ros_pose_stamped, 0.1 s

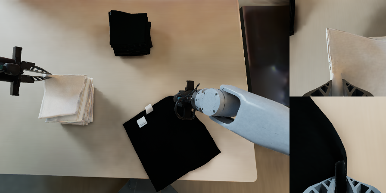R 437 -126 24, 26 35 -90, 97 -11 24, 9. L 478 340 194, 14 -58 -81, -98 5 -20, 9. Camera 304 -5 693, 20 3 -98, 1 -100 -3
right_pose: {position: {x: 0.4370, y: -0.1263, z: 0.0237}, orientation: {x: -0.711, y: -0.667, z: -0.219, w: 0.039}}
right_gripper: {position: 0.0089}
left_pose: {position: {x: 0.4779, y: 0.3398, z: 0.1942}, orientation: {x: 0.632, y: -0.709, z: 0.274, w: 0.149}}
left_gripper: {position: 0.0092}

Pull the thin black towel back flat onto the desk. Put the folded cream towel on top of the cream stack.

right_pose: {position: {x: 0.4417, y: -0.1278, z: 0.0225}, orientation: {x: -0.712, y: -0.665, z: -0.220, w: 0.038}}
right_gripper: {position: 0.0000}
left_pose: {position: {x: 0.4810, y: 0.3394, z: 0.1892}, orientation: {x: 0.632, y: -0.710, z: 0.273, w: 0.149}}
left_gripper: {position: 0.0000}
